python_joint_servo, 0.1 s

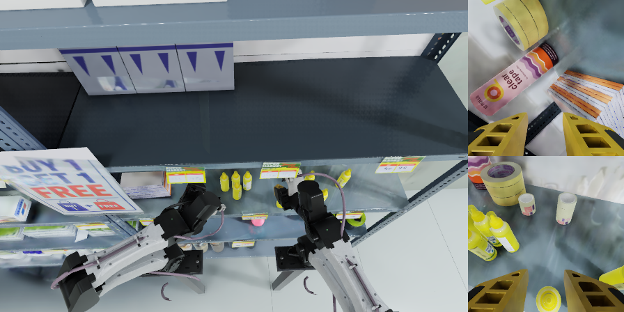R joints 19 20 21 -34 0 0, 206 -159 150, 80 27 -53, 32 -95 0, 31. L joints -56 40 25 -33 -52 80, 214 149 152, 88 11 -46, -45 48 -75, 31. Camera -183 16 984, 52 -1 -85, -4 -100 -1
right.servo_j([0.330, 0.342, 0.374, -0.591, 0.008, 0.000])
right.gripper.move(0.031)
left.servo_j([-0.978, 0.704, 0.432, -0.582, -0.904, 1.393])
left.gripper.move(0.031)

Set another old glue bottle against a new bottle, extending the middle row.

right.servo_j([-0.118, 0.376, 0.421, -0.674, -0.453, -0.333])
right.gripper.move(0.037)
left.servo_j([-1.027, 0.795, 0.455, -0.488, -0.752, 1.183])
